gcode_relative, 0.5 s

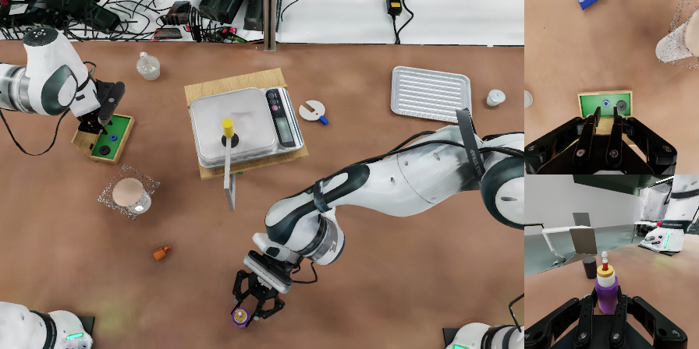R 66 60 48, -75 53 -40, 58 81 -1, 41. L 570 483 100, 0 1 -100, -97 23 1, 30. Camera 3 0 1023, 42 2 -91, 3 -100 -1

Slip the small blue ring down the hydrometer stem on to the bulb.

T1 G91 G1 X0.0 Y0.0 Z0.0 A0.0 B0.0 C0.0 S0.0
T2 G91 G1 X4.2 Y3.9 Z-4.2 A0.2 B-0.4 C1.4 S29.3
